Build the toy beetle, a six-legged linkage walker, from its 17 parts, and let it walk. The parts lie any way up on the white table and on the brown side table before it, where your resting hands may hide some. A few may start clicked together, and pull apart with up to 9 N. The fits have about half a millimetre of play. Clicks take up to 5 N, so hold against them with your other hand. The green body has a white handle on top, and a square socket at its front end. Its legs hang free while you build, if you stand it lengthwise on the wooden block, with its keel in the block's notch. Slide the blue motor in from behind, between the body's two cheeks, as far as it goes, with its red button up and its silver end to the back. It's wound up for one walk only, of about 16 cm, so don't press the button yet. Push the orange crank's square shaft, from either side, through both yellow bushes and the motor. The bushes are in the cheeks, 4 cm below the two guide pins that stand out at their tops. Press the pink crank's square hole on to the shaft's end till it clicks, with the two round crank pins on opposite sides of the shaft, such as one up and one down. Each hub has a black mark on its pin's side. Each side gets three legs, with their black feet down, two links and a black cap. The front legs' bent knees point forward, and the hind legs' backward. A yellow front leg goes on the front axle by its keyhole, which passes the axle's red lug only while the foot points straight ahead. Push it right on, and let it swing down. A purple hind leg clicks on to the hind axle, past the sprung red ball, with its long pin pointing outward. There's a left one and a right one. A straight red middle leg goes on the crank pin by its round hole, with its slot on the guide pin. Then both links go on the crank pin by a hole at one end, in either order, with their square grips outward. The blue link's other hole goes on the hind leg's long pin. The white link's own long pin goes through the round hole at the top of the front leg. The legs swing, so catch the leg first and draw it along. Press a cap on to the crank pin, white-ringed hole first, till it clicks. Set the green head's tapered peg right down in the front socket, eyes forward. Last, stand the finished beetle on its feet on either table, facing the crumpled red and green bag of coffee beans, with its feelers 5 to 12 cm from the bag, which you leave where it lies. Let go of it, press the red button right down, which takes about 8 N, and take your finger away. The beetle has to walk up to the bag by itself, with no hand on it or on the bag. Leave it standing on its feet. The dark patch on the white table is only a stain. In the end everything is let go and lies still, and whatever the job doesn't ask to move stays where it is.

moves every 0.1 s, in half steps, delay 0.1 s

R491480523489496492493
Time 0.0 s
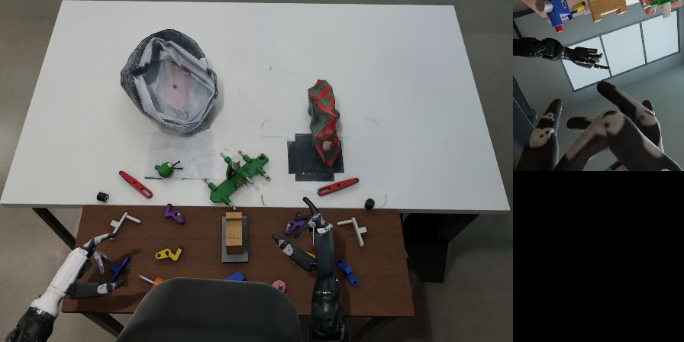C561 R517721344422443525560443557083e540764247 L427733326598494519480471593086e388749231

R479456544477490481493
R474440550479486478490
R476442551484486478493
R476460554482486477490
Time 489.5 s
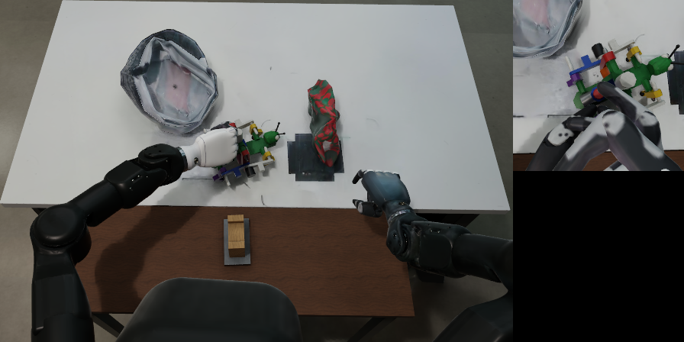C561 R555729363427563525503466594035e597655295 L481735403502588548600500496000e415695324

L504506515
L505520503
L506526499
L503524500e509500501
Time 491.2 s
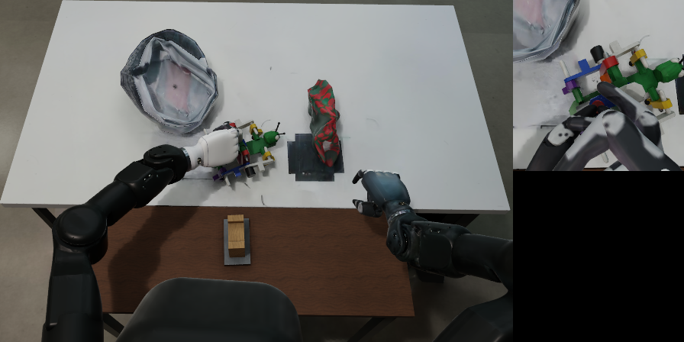C561 R555729363427563525503466594035e597655295 L482744406502588548600500496000e422698325

L498526499
L497530498
L498538496
L499544492
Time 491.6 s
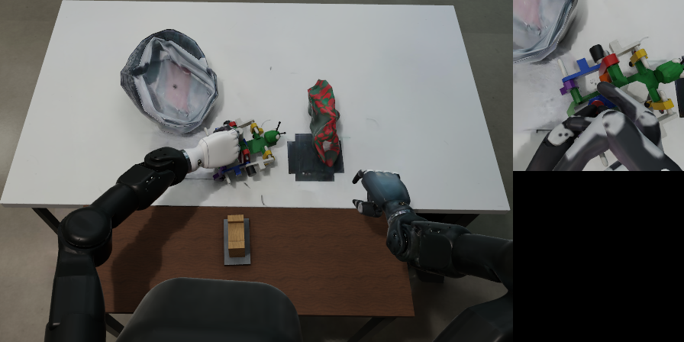C561 R555729363427563525503466594035e597655295 L482745407504587550600498496000e423700325

L498542489
L497536488
L495490489495500504500
L493450490495500504500
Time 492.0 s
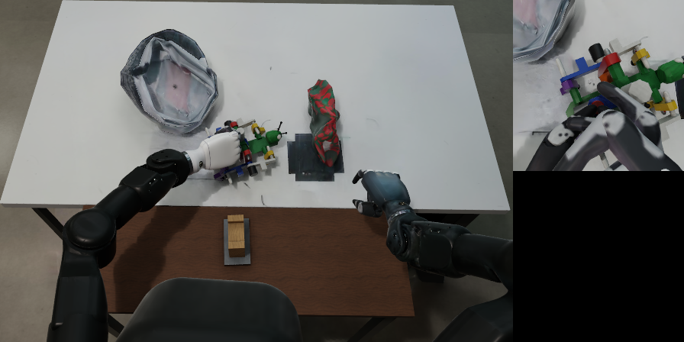C561 R555729363427563525503466594035e597655295 L483747407504587550600498496000e424701325

L481424489498502503517
L466404496503500500517
L449416488503498500531
L440432481503498500524e430434484
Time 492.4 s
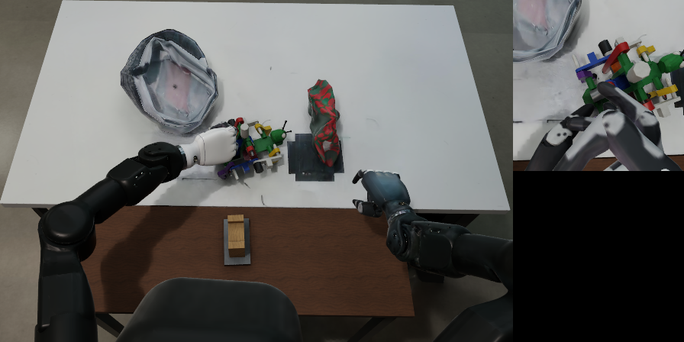C561 R555729363427563525503466594035e597655295 L480736403503588548600500495016e416693324

L449458486500498500532e450448487
L462474495502498504525
L478482496502498501512
L489488495
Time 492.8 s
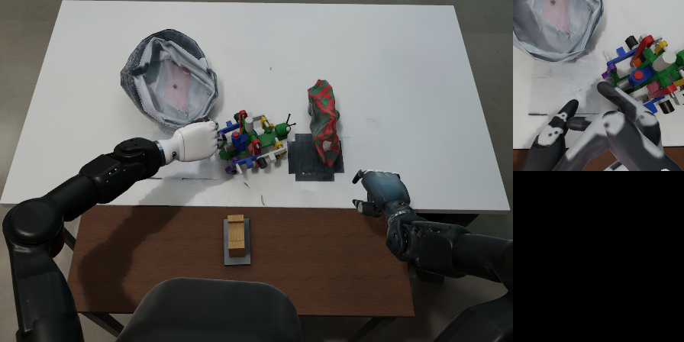C561 R555729363427563525503466594035e597655295 L470729401502588548600500496051e407685322

L488490496
L485488497
L482488497
L488492499
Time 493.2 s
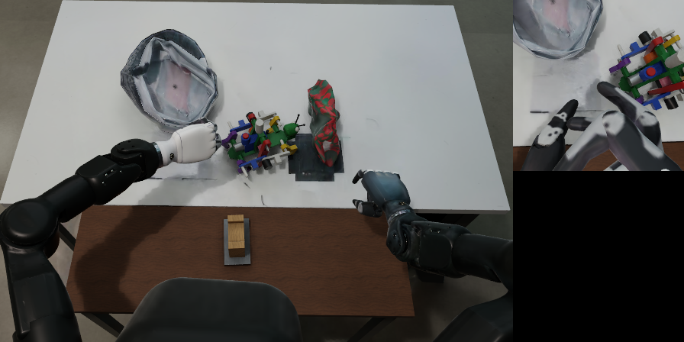C561 R555729363427563525503466594035e597655295 L469728399502588548600500495052e405684321

L494494501
L499496502
hold
hold
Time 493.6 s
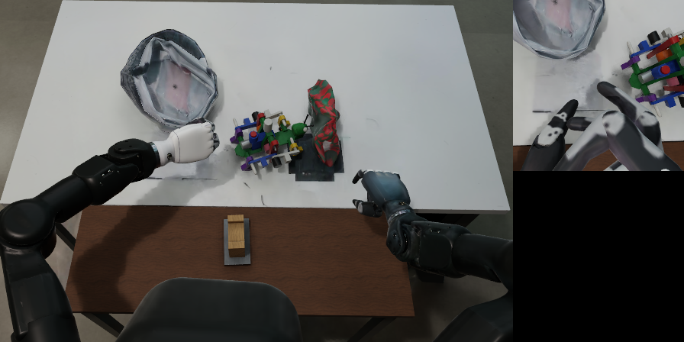C561 R555729363427563525503466594035e597655295 L469728399502588548600500495052e404683321

hold
hold
hold
hold
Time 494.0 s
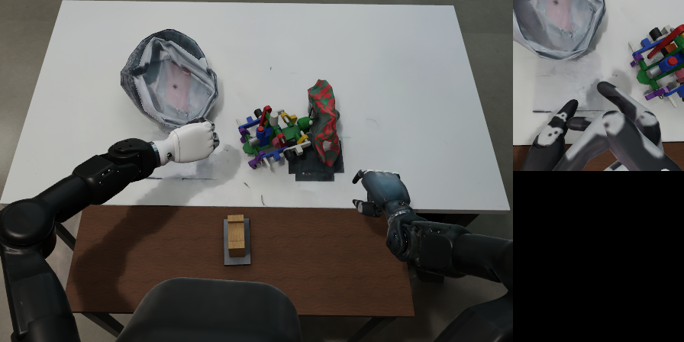C561 R555729363427563525503466594036e597655295 L469727400502588548600500496052e404683321

hold
hold
hold
hold
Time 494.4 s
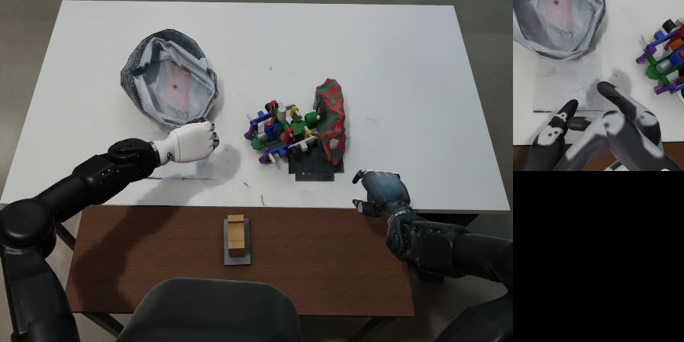C561 R555729363427563525503466594036e597655295 L468727400502588548600500496052e404683321

hold
hold
hold
hold
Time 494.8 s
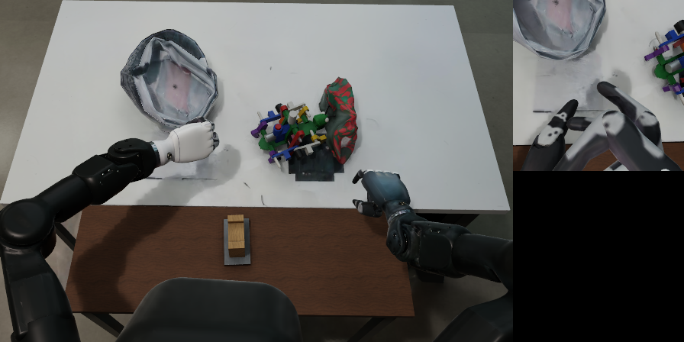C561 R555729363427563525503466594036e597655295 L468727400502588548600500496052e404683321

hold
hold
hold
hold
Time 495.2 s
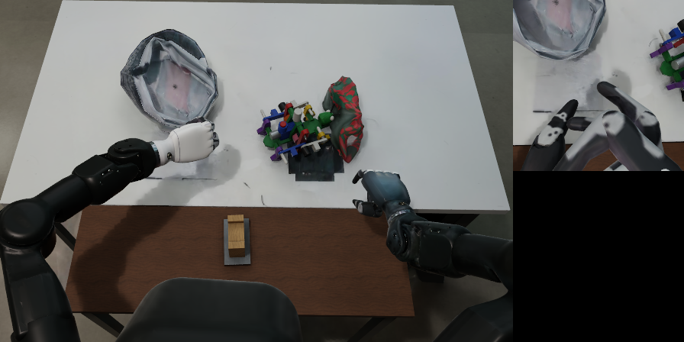C561 R555729363427563525503466594036e597655295 L468727400502588548600500496052e404683321

hold
hold
hold
hold
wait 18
done
